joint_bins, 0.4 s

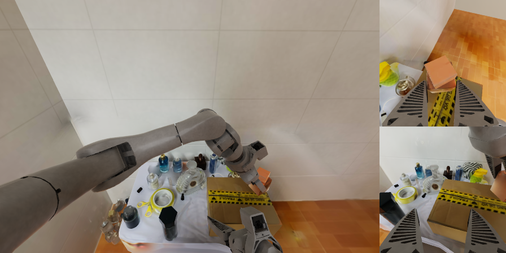R joints -100 -49 -15 -156 41 -30 -42, 330 -106 174, 77 21 -61, 25 -97 -3, 119. L joints -8 10 70 -94 -72 68 14, 452 -253 202, 18 -55 -82, -94 -35 3, 67. Base. Camera 44 26 743, 84 0 -55, 0 -100 0

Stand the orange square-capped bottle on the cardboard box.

128 128 128 128 128 128 128 255 118 113 138 138 112 130 147 121 128 128 128
